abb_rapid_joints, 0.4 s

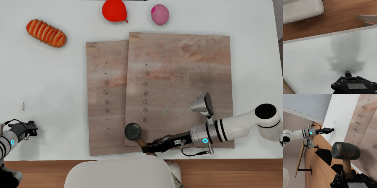R joints 20 87 35 65 -42 61 -54, 159 -54 104, -19 87 -45, 33 -37 -87, 24. L joints 20 -92 117 103 -27 -45 -193, 243 320 10, 42 -7 -91, 15 99 -1, 1. Camera 144 -11 881, 22 -3 -98, -2 -100 3
T_ROB_R: MoveAbsJ [20.0,87.3,34.6,64.8,-41.6,60.7,-54.2], vmax, fine, tool0;
T_ROB_R: g_MoveTo 24.1;
T_ROB_L: MoveAbsJ [19.9,-92.3,116.5,102.9,-27.3,-45.3,-192.8], vmax, fine, tool0;
T_ROB_L: g_MoveTo 1.3;

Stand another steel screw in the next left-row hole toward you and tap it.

T_ROB_R: g_MoveTo 0.0;
T_ROB_L: MoveAbsJ [20.4,-87.9,111.5,107.6,-40.6,-49.0,-197.6], vmax, fine, tool0;
T_ROB_L: g_MoveTo 0.0;
